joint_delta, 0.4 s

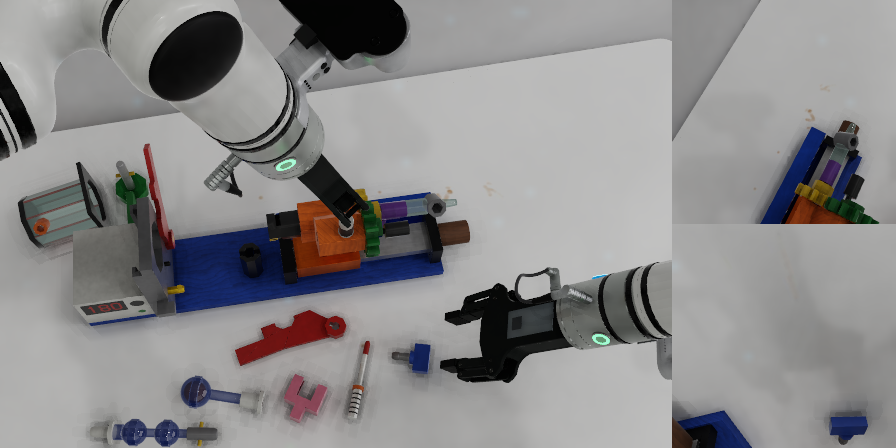R joints 51 74 2 82 -5 10 68, 325 -101 70, 20 58 -79, -95 30 -2, 43. L joints -84 -81 -36 -72 87 -63 0, 418 5 226, 18 -29 -94, -86 -51 -1, 0. Camera 110 55 785, 45 -7 -89, -15 -99 0

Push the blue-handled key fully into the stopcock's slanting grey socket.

R478570506417495520490499
